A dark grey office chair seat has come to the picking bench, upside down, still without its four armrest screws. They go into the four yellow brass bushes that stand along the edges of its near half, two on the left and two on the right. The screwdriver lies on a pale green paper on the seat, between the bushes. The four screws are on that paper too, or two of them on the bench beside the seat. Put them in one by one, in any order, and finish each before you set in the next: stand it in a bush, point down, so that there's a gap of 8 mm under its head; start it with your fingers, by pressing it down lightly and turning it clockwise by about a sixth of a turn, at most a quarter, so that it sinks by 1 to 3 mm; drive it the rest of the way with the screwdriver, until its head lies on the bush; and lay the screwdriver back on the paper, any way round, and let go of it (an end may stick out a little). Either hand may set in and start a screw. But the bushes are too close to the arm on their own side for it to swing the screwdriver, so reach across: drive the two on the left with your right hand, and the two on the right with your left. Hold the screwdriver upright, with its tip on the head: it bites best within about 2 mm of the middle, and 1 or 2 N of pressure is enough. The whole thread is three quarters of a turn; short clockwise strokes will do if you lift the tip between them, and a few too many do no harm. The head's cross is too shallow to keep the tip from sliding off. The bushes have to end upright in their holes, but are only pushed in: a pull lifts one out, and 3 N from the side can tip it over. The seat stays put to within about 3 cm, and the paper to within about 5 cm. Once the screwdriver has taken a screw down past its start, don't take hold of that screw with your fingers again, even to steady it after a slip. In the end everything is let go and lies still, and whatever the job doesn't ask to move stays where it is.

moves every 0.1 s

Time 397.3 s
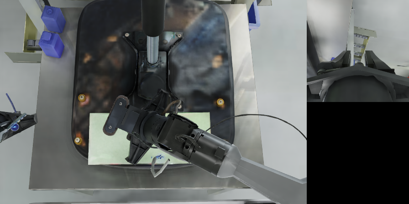C573 R488694300461586535457516411025 L415701306490587549402500480023

R472448510521499523490
R471448510520498524490
R470447509519497526490
R469446508519496527490
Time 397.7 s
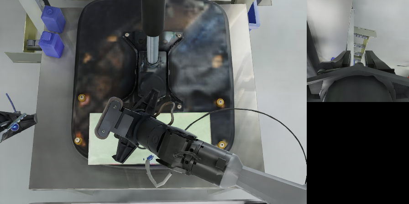C573 R479687303446570547454522414025 L415701306490587549402500480023

R469446507518495528490
R469446506517493529490
R470455506514492527490
R471465507512491524490
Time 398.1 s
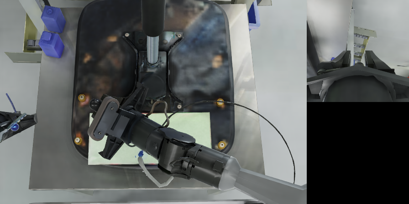C573 R470681305431550551452521415025 L415701306490587549402500480023

R473467509509489524490
R473465509507487524490
R474460508506484524490
R476456508504483524490
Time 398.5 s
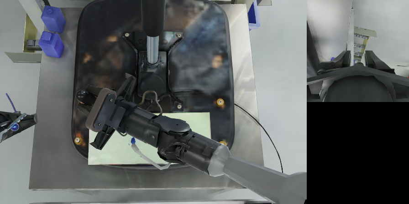C573 R462681310418535545458515411025 L415701306490587549402500480023

R481453503503483522490
R486448500503484519490
R491445498503486518490
R494444498503487517490
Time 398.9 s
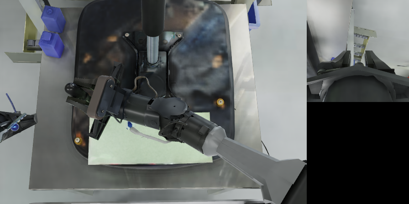C573 R457676312408523531471510405025 L415701306490587549402500480023

R494448502501485517490
R494451506500483517490
R495455507498480516490
R498458506498480515490
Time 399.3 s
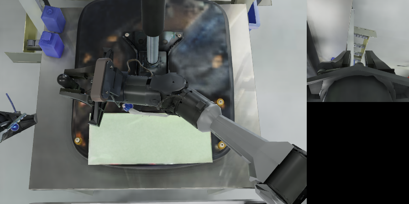C573 R453673316402515512488503401025 L415701306490587549402500480023

R501459501499486512490
R502458500499486512490
R502457501499484513490
R504457501499488513490
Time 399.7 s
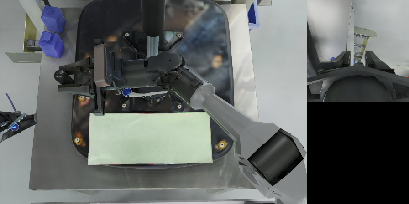C573 R452673317401511493507498400025 L415701306490587549402500480023

R506461500500493512490
R506463498501496511490
R505463498501496512490
R505462500501497512490
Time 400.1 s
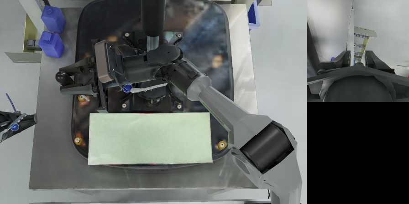C573 R452676317402510485515495401025 L415701306490587549402500480023

R505460500502499511490
R506457501502501511490
R506454500503502511490
R506453500503502511490
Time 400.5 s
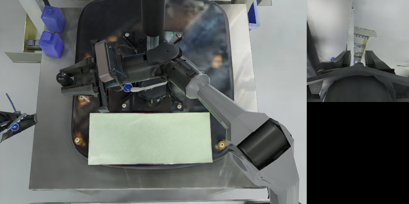C573 R452677317402510483517495402025 L415701306490587549402500480023

R506453500503502511490
R506454500503502511490
R505458500502502510490
R504466499501502509490
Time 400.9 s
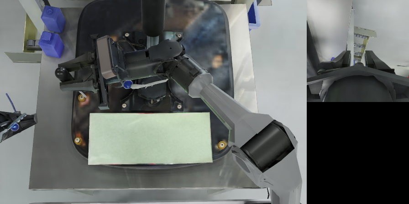C573 R452669317401504484516498401025 L415701306490587549402500480023

R502479499500501506490
R501492500
hold
R499503501
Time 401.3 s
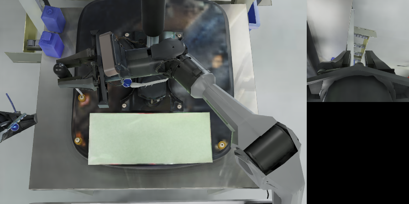C573 R453665317401500485515499401025 L415701306490587549402500480023

R499503501
R500503501
R500503501
R500503501
R499503501
R500503501
R500502501
R500502501
R499502500
R499502500
R499502500
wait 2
R497502491499500501490 L500496500
R495501481499500502490 L500492500
R492500468498499504490 L500497499
R490494458499498506490 L500505497
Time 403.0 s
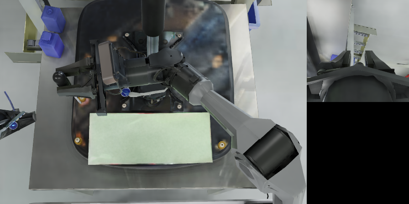C573 R451668312401498485515495401025 L415699307489586550402500480023

R493490467500498506490 L501508496
R495491466501499507490 L501507496
R497493466500499507490 L501505498
R497494467500499506490 L500503498
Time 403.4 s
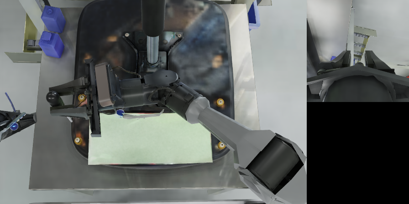C573 R449668303401493485515494401025 L415700306490586549402500480023

R498494468501497506490 L500503498
R500494470501496506490 L500503498
R502494474502495507490 L500503499
R503493475502495507490
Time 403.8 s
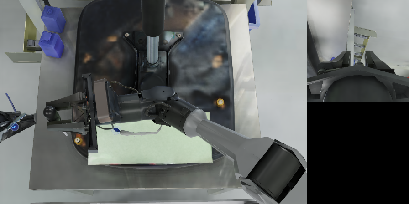C573 R448669296402488486515492401025 L415701306490587549402500480023

R503491479502494506490
R504490479502493506490
R505490479502493507490
R506491478502492508490
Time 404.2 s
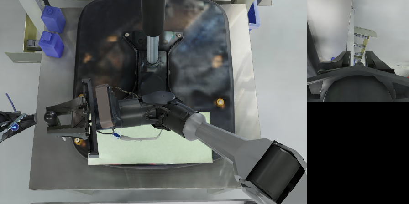C573 R448669294402485485517492402025 L415701306490587549402500480023

R506492477502492508490
R506492477502491508490
R505493480502492507490
R504494483502493505490
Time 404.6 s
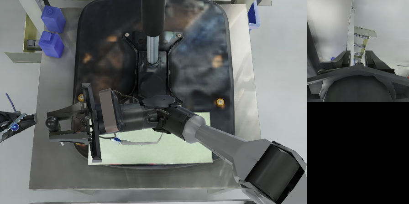C573 R449668290404480482520493402025 L415701306490587549402500480023

R503495485502494504490
R502496486502494504490
R502496486502494503490
R503496486501494503490
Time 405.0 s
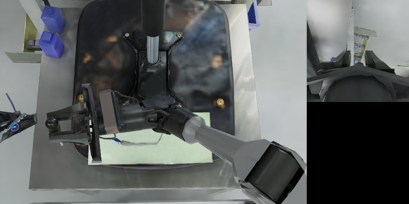C573 R449668290404479482520494402025 L415701306490587549402500480023

R503496486501494503490
R503495487501494503490
R503494489501494504490
R504493490501495504490
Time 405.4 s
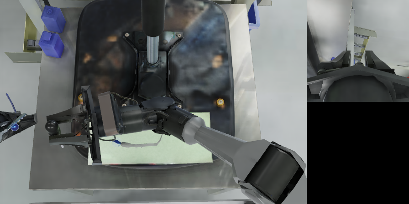C573 R449669289404480480521494402025 L415701306490587549402500480023

R504492491500495505490
R504491491500496505490
R504490492500496505490
R504491492500496505490
R504491492500496505490
R504490492500496505490
R504491492500496505490
R504491492500495505490
R504491492500495505490
R504491492500495505490
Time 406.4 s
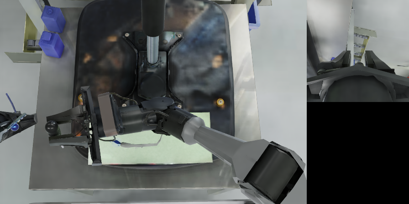C573 R449669289404481480521494402025 L415701306490587549402500480023

R504490492500495505490
R505489491500495505490
R505489491500495505490
R505489491500495505490
R505489491500496505490
R505489491500496505490
R508484487501493508490
R509478483501494507490
R509478483501494507490
R509480484501494506490
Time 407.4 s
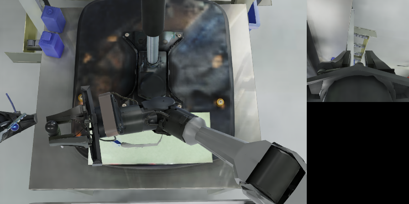C573 R449667288404480480522495402025 L415701306490587549402500480023

R507485485500494505490
R506488486500494505490
R506489487500494505490
R506489487501495505490
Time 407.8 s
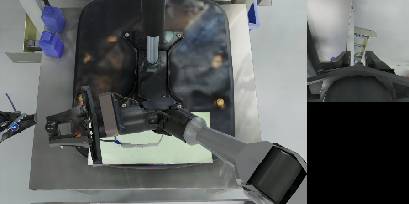C573 R450667288404479480522495403025 L415701306490587549402500480023

R506489487501495505490
R505490488501495505490
R505491489500495505490
R505492491500495505490
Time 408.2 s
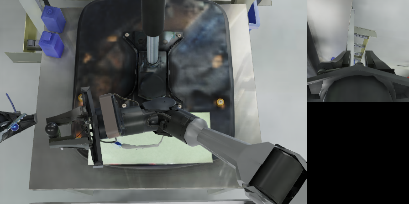C573 R450666287404479479522495403025 L415701306490587549402500480023

R504492491500495504490
R504491491500495505490
R504491491500495505490
R504490491500495505490
R504490491500495505490
R504490491500495505490
R505490491500495505490
R505490491500495505490
R504490491501495505490
R504490491501495505490
R505490491501495505490
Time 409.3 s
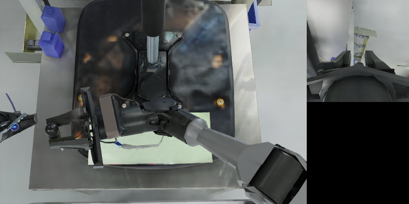C573 R450666287404480479523495403025 L415701306490587549402500480023

R505491492500496505490
R505491492500496505490
R505491492500496505490
R505491492500496505490
R505491492500495505490
R505493492499494506490
R504492491499495505490
R504492491500495505490
R504492491500495505490
R504492491500495505490
R504492491500495505490
R504492491500495505490
R504492491500495505490
R504492491500495505490
R504492491500495505490
R504492491500495505490
R504492491500495505490
R505492491500495505490
R505492491500495505490
R504492491500495505490
R505492491500495505490
R505492491500495505490
R505492491500495505490
R505492491500495505490
R504492491500495505490
R505491491500495505490
R505492491500495505490
R504492491500495505490
R504492491500495505490
R505491491500495505490
R505491491500495505490
R505491491500495505490
R504490494499494501490
R503490497499493497490
R503490497500494497490
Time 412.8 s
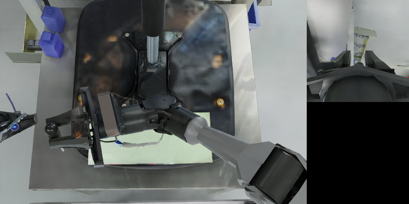C573 R450665287405481476526493404025 L415701306490587549402500480023

R502491500500495494490
R501493504500497492490
R500494506500499493490
R499496511501501491490
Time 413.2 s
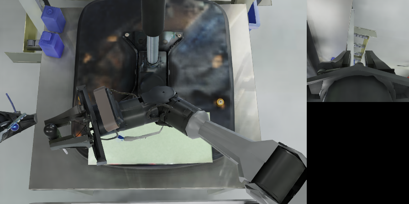C573 R451664286406486469533490406025 L415701306490587549402500480023

R498498515501502489490
R497499516501504490490
R496501517500506492490
R495503518501508495490
